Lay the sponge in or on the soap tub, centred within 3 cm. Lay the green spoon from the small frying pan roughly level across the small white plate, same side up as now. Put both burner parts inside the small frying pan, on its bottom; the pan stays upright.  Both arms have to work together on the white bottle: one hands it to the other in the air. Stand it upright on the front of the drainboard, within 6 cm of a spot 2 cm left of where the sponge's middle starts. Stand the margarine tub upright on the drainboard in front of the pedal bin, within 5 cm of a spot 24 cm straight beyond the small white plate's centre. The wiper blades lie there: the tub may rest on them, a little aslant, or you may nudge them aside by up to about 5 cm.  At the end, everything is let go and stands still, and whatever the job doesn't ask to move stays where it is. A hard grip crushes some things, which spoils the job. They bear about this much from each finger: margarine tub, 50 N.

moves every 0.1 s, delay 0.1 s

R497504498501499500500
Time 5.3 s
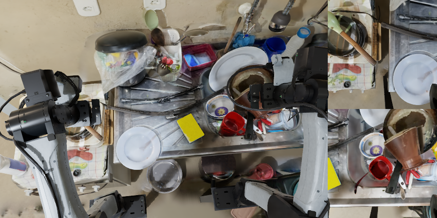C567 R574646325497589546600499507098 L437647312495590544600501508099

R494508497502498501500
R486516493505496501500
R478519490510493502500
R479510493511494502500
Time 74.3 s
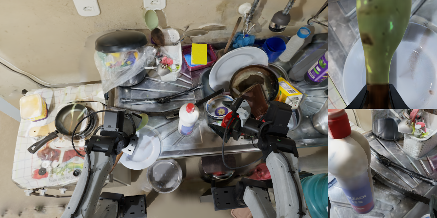C567 R543673321423536553557503582097 L466698307514593535590503457018

L517494494502509495490
L517494494502509495490
L518494494502509495490
L517494494502509495490
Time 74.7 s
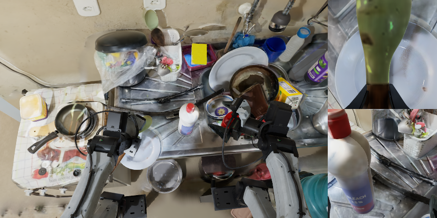C567 R543673321423536553557503582097 L469698305516593533588502452018

L514493495503507495490
L511493497503506496490
L510493497503505496490
L510494497502505496490
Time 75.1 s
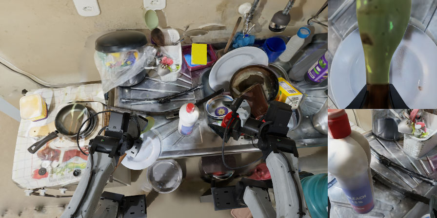C567 R543673321423536553557503582097 L471698305517593533586502449018

L509494497502504496490
L508495498502504496490
L506496498502503497490
L504499499
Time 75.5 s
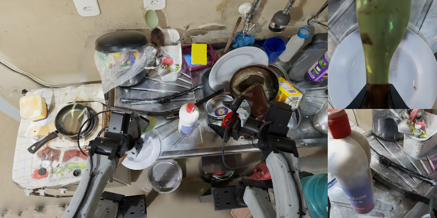C567 R543673321423536553557503582097 L472697305520592534585501447018

L502501499
hold
hold
hold
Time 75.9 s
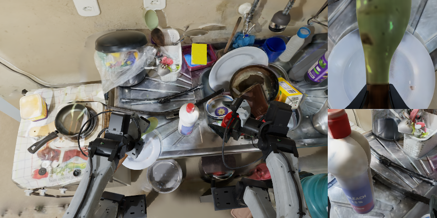C567 R543673321423536553557503582097 L473697304522592534584500446018

hold
hold
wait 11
L499504500
L500507500
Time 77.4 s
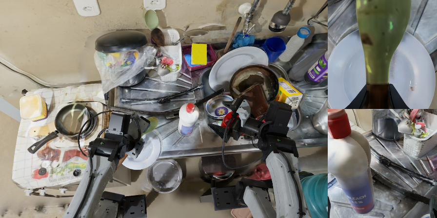C567 R543673321423536553557503582097 L473697304522591534584500446018

L500517500
L500525502
L500520503
L501519505
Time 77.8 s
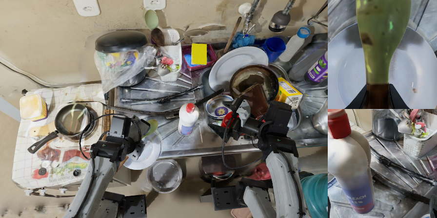C567 R543673321423536553557503582097 L473703303522592533584500446018

L502517507
L501519505
L501518504
L501514505
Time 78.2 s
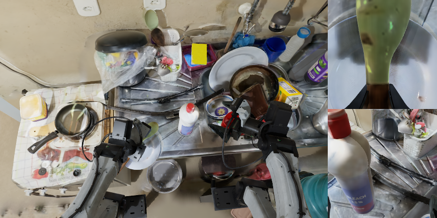C567 R543673321423536553557503582097 L473709303522592533584500445018

L501511505
L500508504
L500508503
L500509503
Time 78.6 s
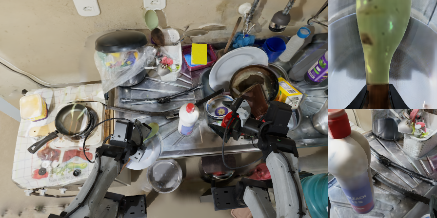C567 R543673321423536553557503582097 L473712304522591534584500445018

L500510501
L500509501
L500507501
L500505502
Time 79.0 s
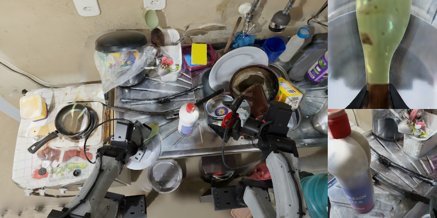C567 R543673321423536553557503582097 L473714304522591534584500445018

L499504501
L499503500
L499503500
L499504499498499500529
